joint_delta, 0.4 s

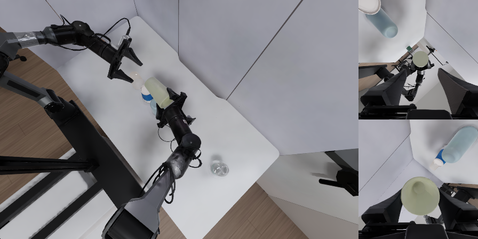R joints 13 96 -61 85 54 23, 359 -50 259, 29 89 -34, -77 0 -64, 70. L joints -2 89 -59 -79 65 -25, 338 100 289, 27 -90 -33, 76 -1 65, 73. Camera 232 -269 832, 19 20 -96, 74 -67 0

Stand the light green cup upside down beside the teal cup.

R502494502508511496498 L496502498495504504501
